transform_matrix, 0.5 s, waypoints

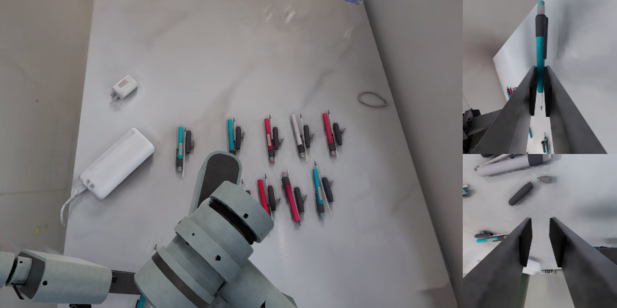R 515 -23 60, 13 20 -97, -97 21 -9, 24. L 409 69 40, -14 -69 -71, 13 70 -71, 9. Camera 439 -73 580, 35 -2 -94, -2 -100 2
right matrix: -0.190 -0.973 0.130 0.515 -0.956 0.213 0.203 -0.023 -0.225 -0.086 -0.971 0.060; gripper: 0.024
left matrix: -0.982 0.131 -0.137 0.409 0.189 0.696 -0.693 0.069 0.005 -0.706 -0.708 0.040; gripper: 0.009

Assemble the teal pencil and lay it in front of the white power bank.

right matrix: -0.878 -0.478 0.027 0.548 -0.478 0.878 0.010 -0.045 -0.029 -0.004 -1.000 0.058
left matrix: -0.982 0.137 -0.129 0.412 0.188 0.696 -0.693 0.068 -0.005 -0.704 -0.710 0.043; gripper: 0.000
